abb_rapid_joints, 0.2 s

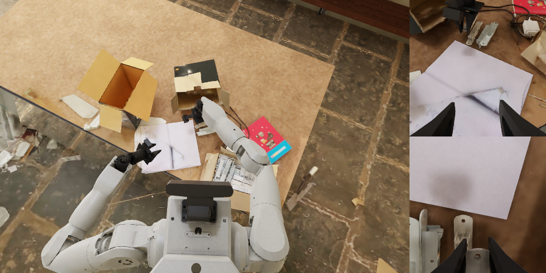R joints -55 -9 71 47 20 -7 71, 684 55 53, -5 19 -98, 90 43 4, 22. L joints -24 54 0 -121 35 26 26, 445 251 206, 56 -63 -53, -74 -67 2, 45. Camera 50 -6 1447, 36 0 -93, 5 -100 1
T_ROB_R: MoveAbsJ [-55.5,-8.9,71.2,46.7,20.3,-7.4,70.8], vmax, fine, tool0;
T_ROB_R: g_MoveTo 21.7;
T_ROB_L: MoveAbsJ [-24.4,54.2,0.3,-121.3,34.7,25.6,26.0], vmax, fine, tool0;
T_ROB_L: g_MoveTo 44.8;

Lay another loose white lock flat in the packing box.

T_ROB_R: MoveAbsJ [-57.6,-12.5,69.7,53.7,19.6,-10.8,74.9], vmax, fine, tool0;
T_ROB_R: g_MoveTo 0.0;
T_ROB_L: g_MoveTo 45.2;
